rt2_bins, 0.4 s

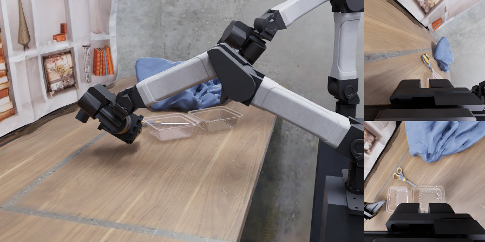R 359 -94 89, 60 -12 -79, -67 -62 -41, 0. L 558 93 36, 26 -91 -32, -42 -41 81, 0. Camera 139 1160 419, 26 -92 -30, -96 -27 -1

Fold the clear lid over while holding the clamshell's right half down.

0 128 128 128 128 128 128 255 128 128 129 128 128 128 255
